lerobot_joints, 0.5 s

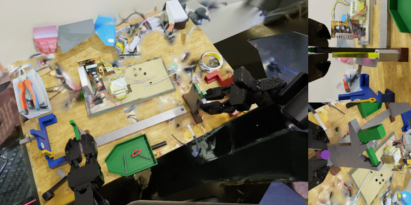R joints -12 -61 27 -103 -31 22 44, 442 -222 79, 30 69 -66, 91 -41 -1, 19. L joints 20 50 -33 -140 -142 -6 -65, 373 210 153, 93 16 -34, -17 99 0, 12. Camera 157 24 823, 40 -9 -91, -21 -98 0
{"right_j1.pos": -12.3, "right_j2.pos": -61.2, "right_j3.pos": 27.0, "right_j4.pos": -103.4, "right_j5.pos": -30.6, "right_j6.pos": 21.9, "right_j7.pos": 44.3, "right_grip.pos": 23, "left_j1.pos": 20.0, "left_j2.pos": 50.1, "left_j3.pos": -33.4, "left_j4.pos": -139.7, "left_j5.pos": -141.7, "left_j6.pos": -6.4, "left_j7.pos": -65.5, "left_grip.pos": 15}

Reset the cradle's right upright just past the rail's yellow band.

{"right_j1.pos": -17.6, "right_j2.pos": -57.5, "right_j3.pos": 29.3, "right_j4.pos": -95.8, "right_j5.pos": -27.1, "right_j6.pos": 17.5, "right_j7.pos": 50.1, "right_grip.pos": 0, "left_j1.pos": 20.0, "left_j2.pos": 50.1, "left_j3.pos": -33.4, "left_j4.pos": -139.7, "left_j5.pos": -141.7, "left_j6.pos": -6.4, "left_j7.pos": -65.5, "left_grip.pos": 0}
